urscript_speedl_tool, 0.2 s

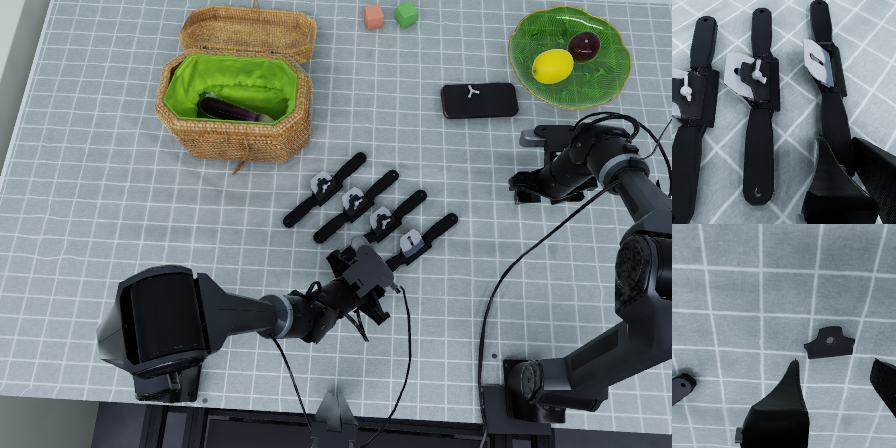R 374 841 317, 0 100 1, 100 0 0, 62. L 78 862 174, 54 73 42, 61 0 -79, 24. Camera 878, 0 95 30, 100 0 0

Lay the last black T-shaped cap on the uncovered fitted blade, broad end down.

speedl(in_tool([0.006, 0.009, 0.054, 0.22, 0.02, -0.26]), a=5) # right
rq_move(115) # right
speedl(in_tool([0.000, 0.000, 0.000, 0.00, 0.00, 0.00]), a=5) # left
rq_move(253) # left
